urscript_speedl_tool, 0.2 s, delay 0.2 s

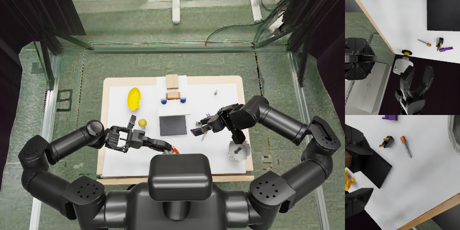R 126 1201 366, -55 83 9, -63 -34 -69, 75. L -14 1159 255, 92 33 -19, 36 -92 16, 12. Camera 1334, 1 94 34, 100 -1 0

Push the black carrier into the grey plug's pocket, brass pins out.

speedl(in_tool([-0.006, -0.032, 0.011, 0.39, 0.19, 0.60]), a=5) # right
rq_move(77) # right
speedl(in_tool([0.000, 0.000, 0.000, 0.00, 0.00, 0.00]), a=5) # left
rq_move(255) # left
